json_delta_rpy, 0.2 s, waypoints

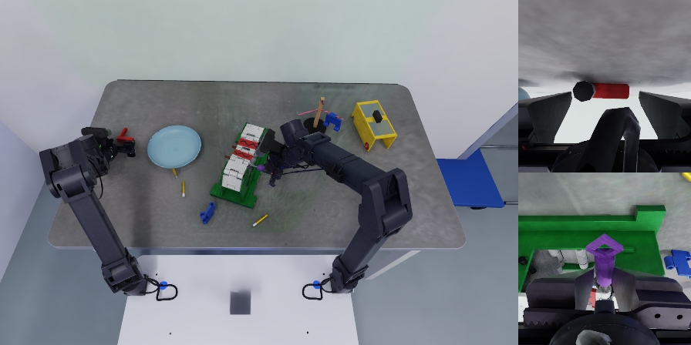R 334 -78 131, 21 54 -81, -94 34 -1, 19. L 524 464 23, 87 -13 -48, 13 99 -3, 82. Camera -166 -34 928, 52 -2 -85, -1 -100 2

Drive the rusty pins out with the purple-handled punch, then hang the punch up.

{"right": {"position": {"x": -0.5, "y": -0.2, "z": 0.8}, "rotation": {"roll": 0.3, "pitch": 0.1, "yaw": 0.0}, "grip": 0.07}, "left": {"position": {"x": -0.4, "y": 0.1, "z": -0.5}, "rotation": {"roll": 0.0, "pitch": 0.4, "yaw": 0.0}, "grip": 0.95}}
